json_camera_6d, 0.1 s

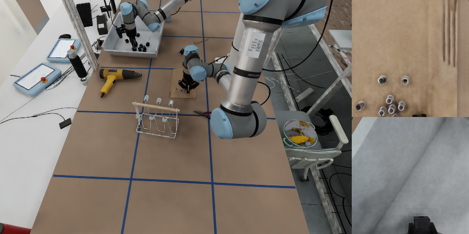R -312 -518 1534, 0 57 82, -44 -74 51, 25. L 80 -169 1313, 0 57 82, 100 4 -3, 8. Camera 1000, 0 -57 -82
{"right": {"position": [-0.312, -0.518, 1.534], "rotation": [-0.897, 0.364, -0.250, -0.442, -0.738, 0.510], "gripper": 0.025}, "left": {"position": [0.080, -0.169, 1.313], "rotation": [0.044, -0.821, 0.569, 0.999, 0.036, -0.025], "gripper": 0.008}}

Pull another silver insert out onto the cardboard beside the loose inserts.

{"right": {"position": [-0.312, -0.518, 1.534], "rotation": [-0.897, 0.363, -0.250, -0.441, -0.738, 0.510], "gripper": 0.004}, "left": {"position": [0.080, -0.169, 1.313], "rotation": [0.043, -0.821, 0.570, 0.999, 0.036, -0.025], "gripper": 0.002}}
